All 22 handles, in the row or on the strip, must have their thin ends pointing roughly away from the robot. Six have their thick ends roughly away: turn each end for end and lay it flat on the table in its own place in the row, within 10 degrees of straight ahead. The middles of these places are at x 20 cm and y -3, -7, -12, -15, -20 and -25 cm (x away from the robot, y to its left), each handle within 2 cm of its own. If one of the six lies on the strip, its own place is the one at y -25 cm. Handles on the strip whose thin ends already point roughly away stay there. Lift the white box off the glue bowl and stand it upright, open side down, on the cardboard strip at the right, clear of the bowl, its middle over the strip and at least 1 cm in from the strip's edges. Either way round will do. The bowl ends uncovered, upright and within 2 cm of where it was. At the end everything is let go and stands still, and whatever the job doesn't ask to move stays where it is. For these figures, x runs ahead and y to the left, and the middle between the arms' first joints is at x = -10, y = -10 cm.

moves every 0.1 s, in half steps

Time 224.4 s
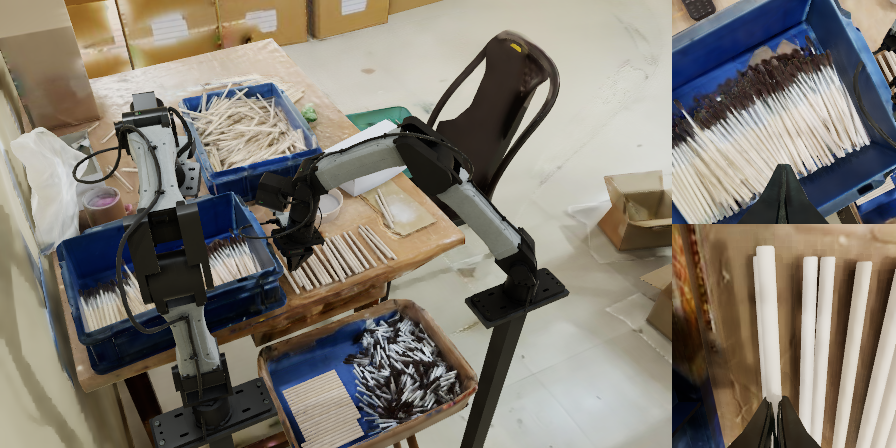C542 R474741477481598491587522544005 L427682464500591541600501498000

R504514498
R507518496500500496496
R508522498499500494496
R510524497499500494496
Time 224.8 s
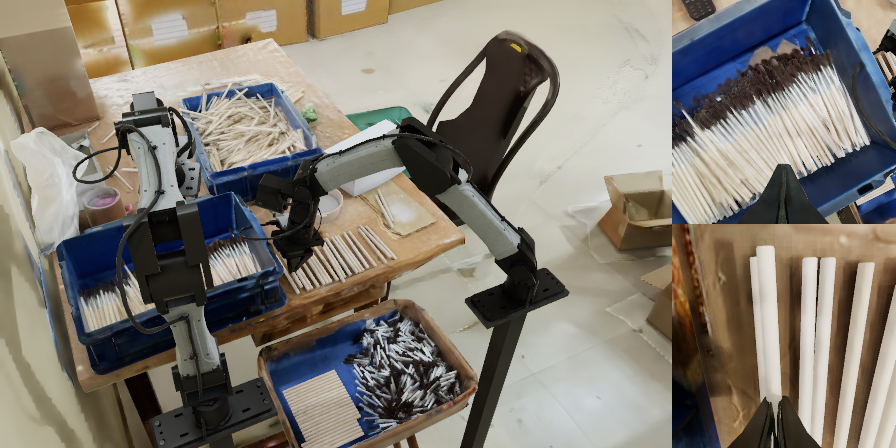C542 R475743477481598491587521544005 L427682464500591541600501498000

R510526497498500492496
R510524497499500494496
R510522497499500494496
R510520497499500494496
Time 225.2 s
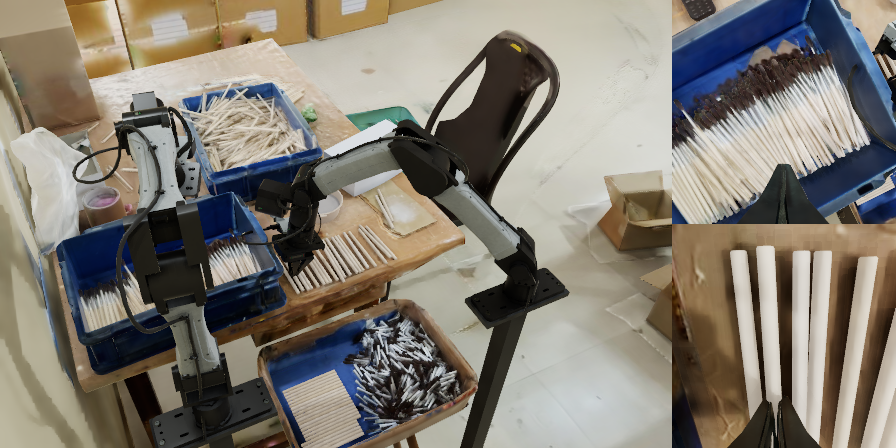C542 R475746477484598490588519544005 L427682464500591541600501498000

R509522495499500494496
R512524496499500494496
R512526496498500492496
R513532495498500492496
R500500500500500500496
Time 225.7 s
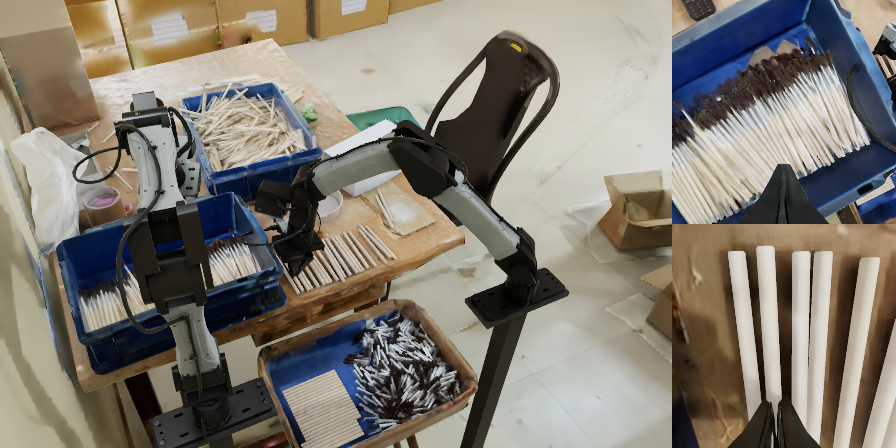C542 R475746477484598490588519544005 L427682464500591541600501498000

R500500500
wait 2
R500502500500500500514 L500500500500500500540
R500502500500500500505 L500500500500500500540
L500500500500500500540
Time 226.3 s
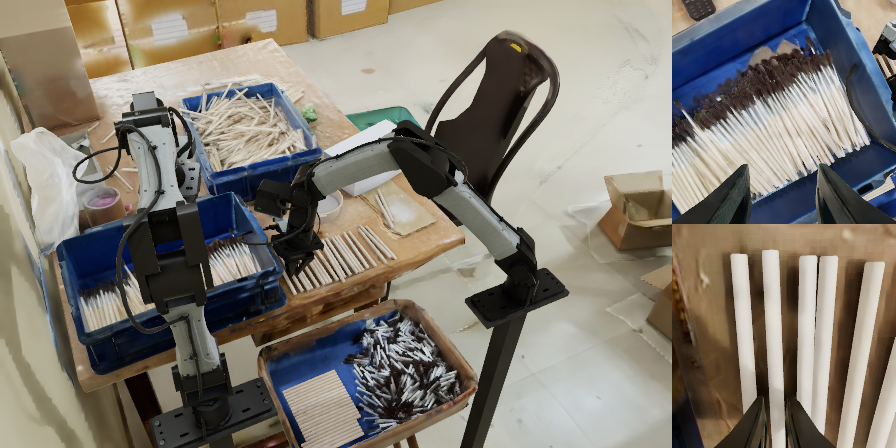C542 R474746477483598491588520544011 L427682464500591541600501498042

R504504500 L500500500500500500540
R506504499 L500500500500500500540
R506504499 L500500500500500500535
R506504499 L500500500500500500518
